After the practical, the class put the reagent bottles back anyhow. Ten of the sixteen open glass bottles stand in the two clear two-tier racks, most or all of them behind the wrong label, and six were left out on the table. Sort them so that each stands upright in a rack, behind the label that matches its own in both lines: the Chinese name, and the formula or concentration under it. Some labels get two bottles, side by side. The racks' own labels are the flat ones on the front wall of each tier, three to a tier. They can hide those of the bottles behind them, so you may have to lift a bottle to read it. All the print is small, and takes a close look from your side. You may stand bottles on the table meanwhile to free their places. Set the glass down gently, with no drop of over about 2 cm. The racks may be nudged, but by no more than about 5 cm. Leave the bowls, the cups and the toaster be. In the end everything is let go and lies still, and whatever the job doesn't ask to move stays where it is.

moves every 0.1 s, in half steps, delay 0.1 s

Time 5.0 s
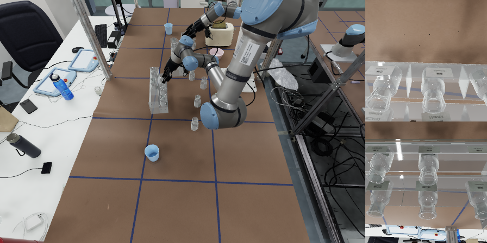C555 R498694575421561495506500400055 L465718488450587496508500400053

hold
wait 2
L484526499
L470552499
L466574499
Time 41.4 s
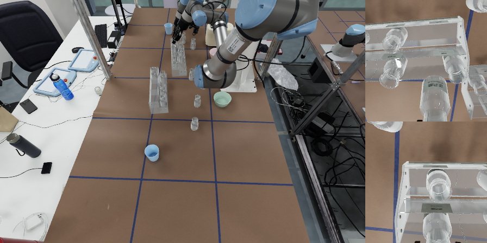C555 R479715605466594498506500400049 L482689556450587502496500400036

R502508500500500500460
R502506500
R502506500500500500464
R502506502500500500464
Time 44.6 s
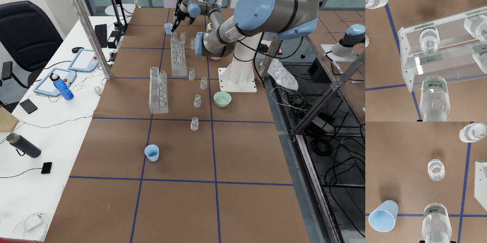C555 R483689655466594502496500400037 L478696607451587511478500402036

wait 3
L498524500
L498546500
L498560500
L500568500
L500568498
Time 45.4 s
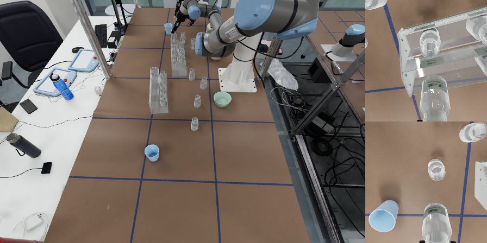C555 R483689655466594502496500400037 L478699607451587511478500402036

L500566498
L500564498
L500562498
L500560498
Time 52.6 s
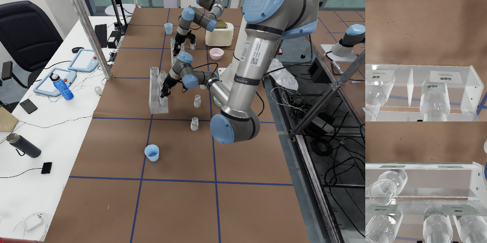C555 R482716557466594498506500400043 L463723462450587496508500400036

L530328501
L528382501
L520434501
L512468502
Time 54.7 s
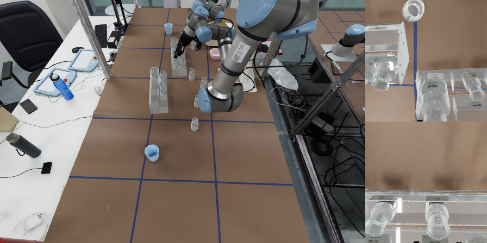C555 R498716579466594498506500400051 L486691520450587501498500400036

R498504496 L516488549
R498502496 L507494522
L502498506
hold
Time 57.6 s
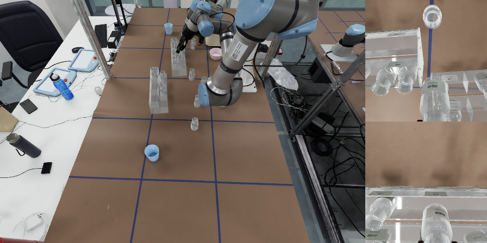C555 R496711578466594498506500400040 L489689528450587502496500400036

R510402614 L470458561
R493428672500510500490 L456446614
R478440717500512500490 L446440656
R473442731500514500490 L471446687500506500490
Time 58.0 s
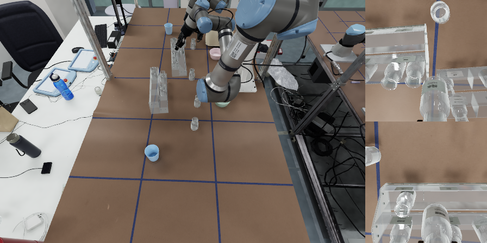C555 R498698590466594499504500400040 L486686535450587502496500400036

R473442735500514500490 L498450704500510500490
R478448703500512500490 L534486697500516500490
R483454673500510500490 L561522684500522500490
R490468608500506500490 L570580665500528500490
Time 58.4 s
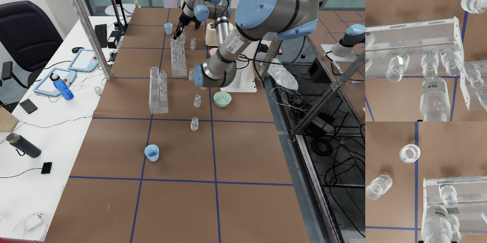C555 R494692618466594501498500400040 L485681558450587504493500400036

R496480556 L572630649500532500490
R499490522 L556654614500526500490
R500494506 L541666580500520500490
R500496500 L524658543500510500490
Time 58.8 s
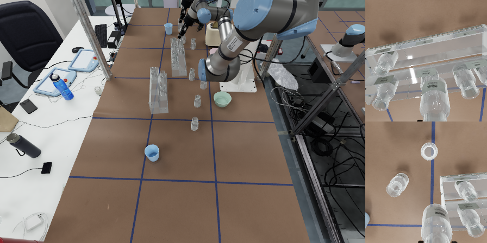C555 R493690628466594502496501400040 L492693576451587510481500402036

L511650516
L504624498
L500598492
L500572492
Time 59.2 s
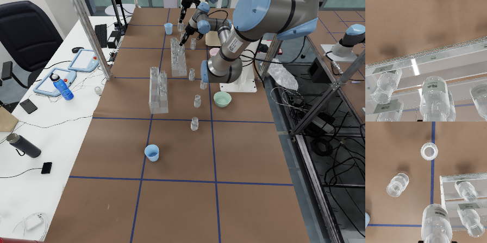C555 R493690628466594502496501400040 L494711580451587511478500402036

L500552494
L500546496
L500544496
L502552498
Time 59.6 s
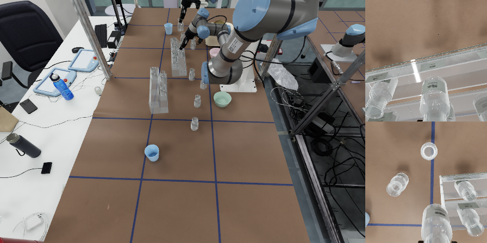C555 R493689627466594502496500400040 L494717579451587511478500402036

L502558498
L502564498
L502568498
L502552496
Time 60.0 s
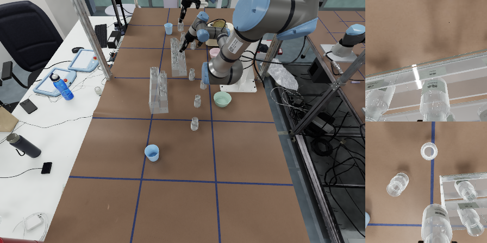C555 R493689628466594502496500400040 L494724579451587511478500402036

L502538496
L502522496500498500514
L502514498500498500512
L500508498500498500512
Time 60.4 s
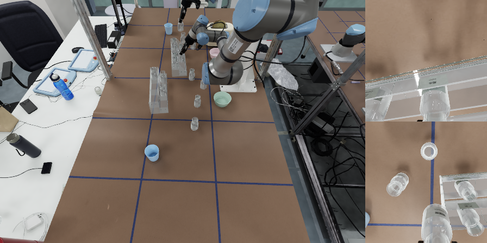C555 R493689627466594502496500400040 L494728579451587511478500402036

L500506498500500500512
L500504500500500500511
hold
hold
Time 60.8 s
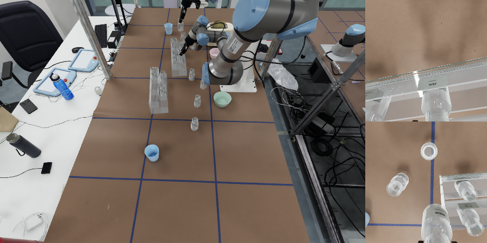C555 R493689627466594502496500400040 L494729579451587511479500402048

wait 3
L500456498
L500414498
L500362494
L498326488
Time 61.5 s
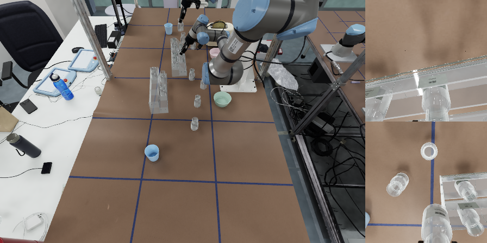C555 R493689627466594502496500400040 L495726579451587511479500402048

L494328458
L493342432500498500500
R496496456 L491390378500494500500
R493494410 L487440328500490500500
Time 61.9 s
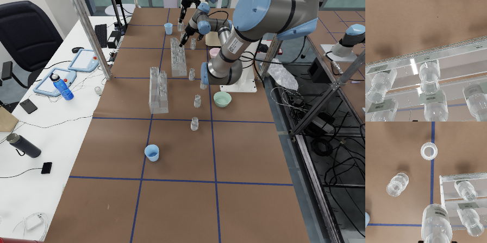C555 R493689627466594502496500400040 L494708576451587511479500402048

R488488350 L484476286500490500500
R484484302 L483498258500488500500
R483482268 L482504248500488500500
R482480248 L482504248500488500500
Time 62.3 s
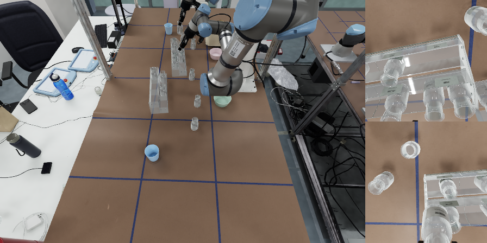C555 R492688612466594502496500400040 L492702552451587509483500402048

R482480243 L482502250500488500500
R482478243 L484498254500488500500
R484478244 L485498256500488500500
R484478248 L485496258502488500500
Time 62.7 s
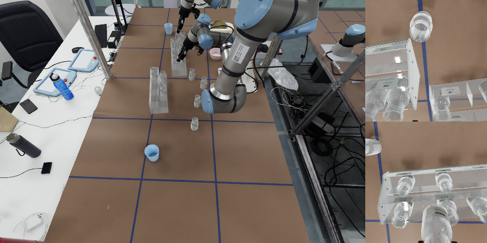C555 R489686582466594502496500400040 L490703522451587506487499401048

R484478248 L485496258502490500500
R484478250 L485496258502490500500
R482478250 L485496264502490500500
R482478252 L485494272500490500500
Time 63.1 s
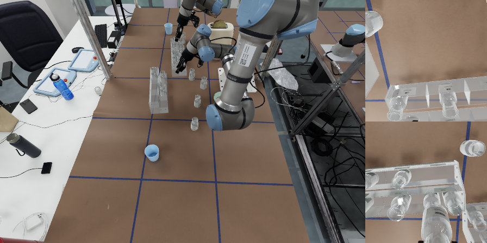C555 R487684551466594502496500400040 L488704492450587504492500400048

R483486266 L486494304500490500500
R485496278 L490494334500492500500
R489534326 L494494394
R493568366 L496496446
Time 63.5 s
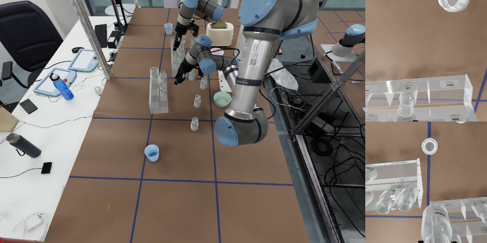C555 R485683523466594502496501400040 L487704468450587502496500400048

R495614422 L499496478
R499648464 L500496496
R500666490 L500496502
R500676508 L498496502
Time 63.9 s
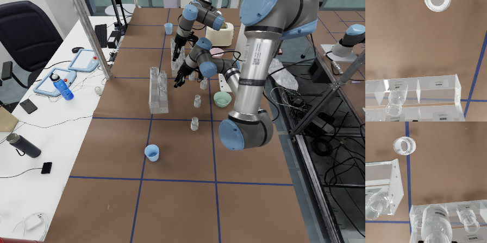C555 R484694511466594502496500400040 L487703463450587501497500400048

R502674510 L498496502
R502670510 L498496502
R502658508
R500648506
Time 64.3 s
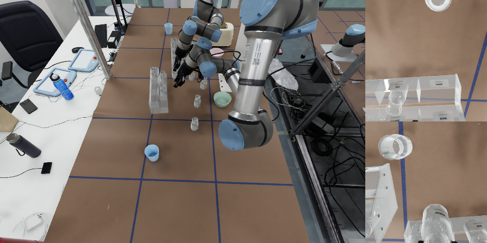C555 R484715512466594502496500400040 L486703463450587501497500400048

R500614504
R500584504
R500552502
R500530502
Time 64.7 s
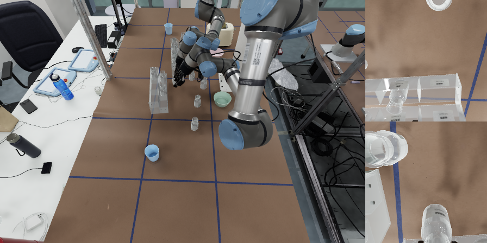C555 R484730512466594502496500400040 L486703463450587502497500400048

R500516502500500500518
R500508502500500500518
R500504502500500500518
R500504502500500500518
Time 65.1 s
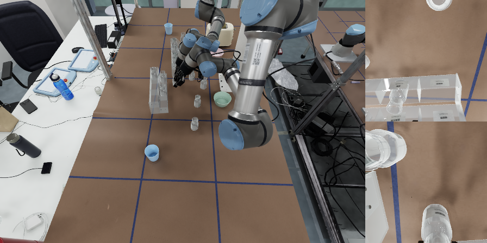C555 R484732512466594502496500400042 L486703463450587502497500400048

R500502502500500500513
hold
hold
hold
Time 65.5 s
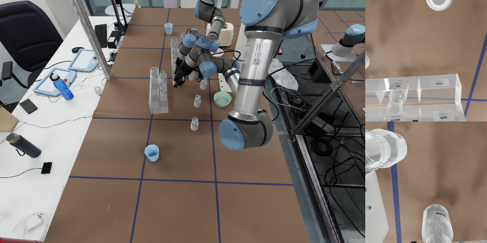C555 R484733512466594502496500400058 L486703463450587502497500400048

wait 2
R500458500
R500418500
R500368502
R496328504
R493320522
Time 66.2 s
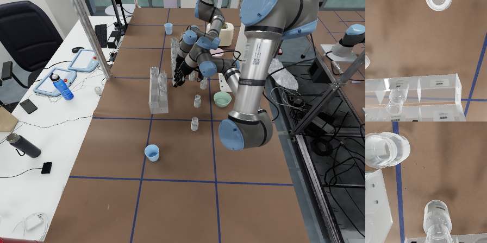C555 R484725512466594502496501400058 L486703463450587502497500400048

R490324540
R479370585
R471412625
R461460674 L473500535
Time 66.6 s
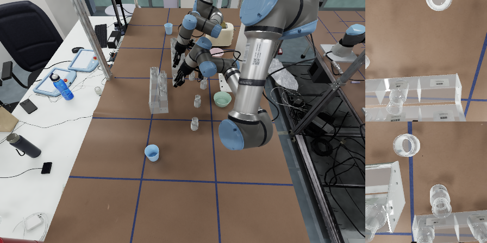C555 R483705517466594502496500400058 L486703463450587502497500400048

R454494712 L447500572500496500500
R451506722 L409500622500492500500
R451508722 L380498659500490500500
R459506690500500502496 L359498688500486500500
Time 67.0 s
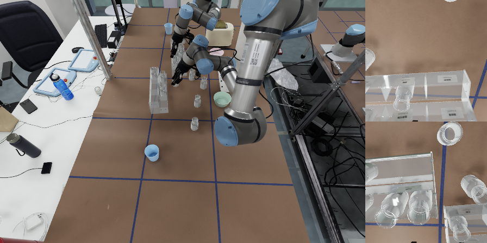C555 R478703540466594502496500400058 L481703470450587501498500400048

R466502657 L346496704500486500500
R480500599500500502495 L348494704500486500500
R488498551 L352492698500486500500
R495498520 L373492671502488500500
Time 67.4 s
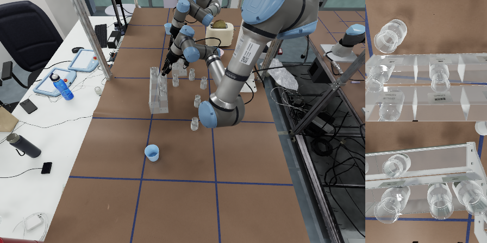C555 R474704559466594502496501400053 L464704494450587498503500400048

R496498506 L392492644502490500500
L430492593502494500500
L462492550
L483494521
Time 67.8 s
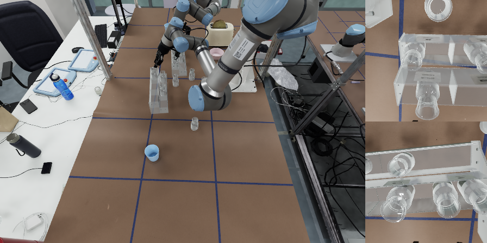C555 R474704561466594502496501400052 L451704511450587496508500400048

L494496506
L498496502
L498496500
L498496500
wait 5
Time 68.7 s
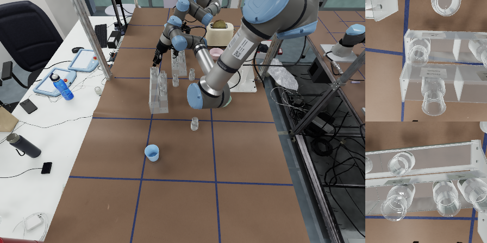C555 R473703561465594502496500400052 L449703513450587496508501400048

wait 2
L488526498
L474552497
L470574497
L470588495
L482578497
L494566496
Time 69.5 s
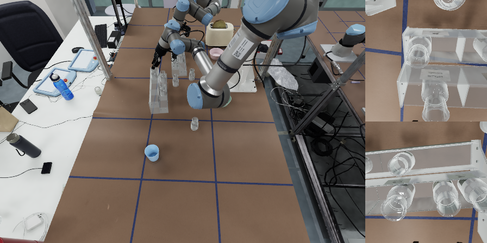C555 R473703561465594502496500400052 L446710513450587497508501400048

L500548498
L504532496
L504520496498500500460
L502512496498500500460
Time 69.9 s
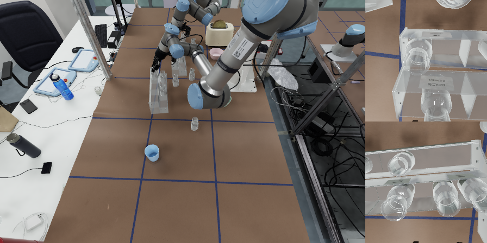C555 R473703561465594502496500400052 L445715513450587497508501400048

L502510496498500500460
L502508496
L502508496498500500461
L502508496498500498461
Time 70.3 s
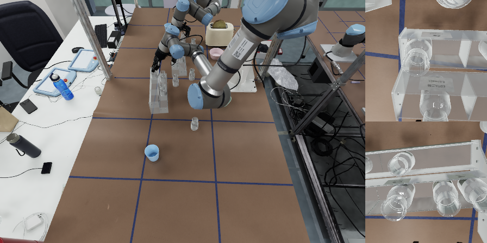C555 R473703561465594502496500400052 L445716513450586497508501400039

L504468496498500498460
L504430496
L504380496
L498334502
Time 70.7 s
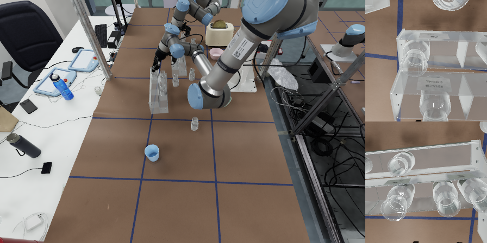C555 R473703561465594502496500400052 L446714512451587496508499400039

L498330502
L498338502
L500388500
L500436500
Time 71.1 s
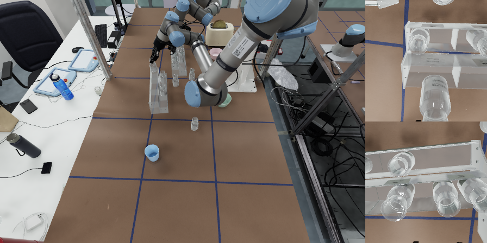C555 R473703561465594502496500400052 L446695512451587495508499400039

L500468500
L500486502
L498492502
L498494502
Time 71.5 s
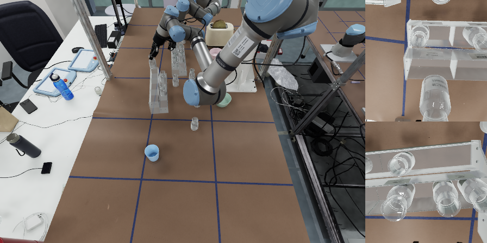C555 R473703561465594502496500400052 L446690512451587496508499400039

L498494502
L498494502
L498494502
L500496500
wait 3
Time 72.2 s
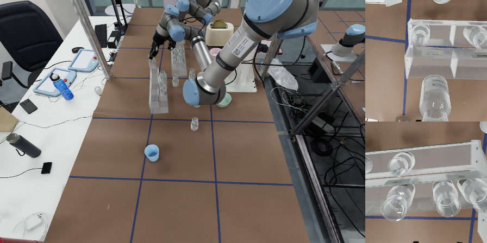C555 R473703561465594502496500400052 L445689513451587496508500400039

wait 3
R523498537500494498500 L500536502
R545498574500488498500 L498568506
R566496608500482498500 L498582506
R577494629498478500500 L500586506
R558494600498482500500 L500572504
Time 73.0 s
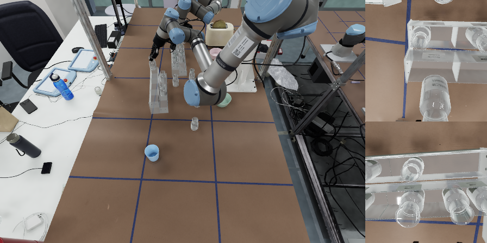C555 R478703568466594500500500400052 L445694513451587496508500400039

R536496563498488500500 L502560502
R517496531 L502556502
R507498514 L502556500
R500498506 L502566500
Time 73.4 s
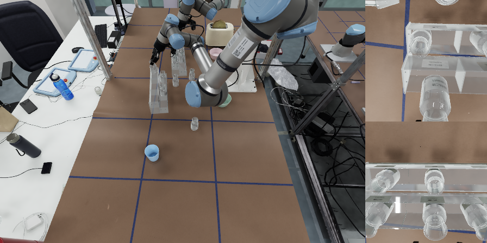C555 R483703577466594498506500400052 L445701513451587496508500400039

L502578500
L502580500
L502580500
L502560500
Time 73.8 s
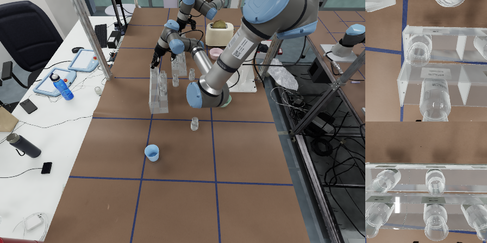C555 R483703578466594497507500400052 L445710513451587496508500400039

L502540500
L500524500500500500514
L500514500500500500512
L500510502500500500512
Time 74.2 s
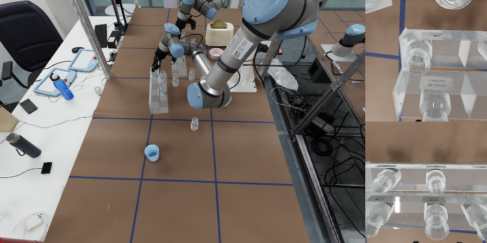C555 R483703578466594497507500400052 L445715513451587496508500400039

L502508502500500500512
L502506502500500500511
L502504500
hold
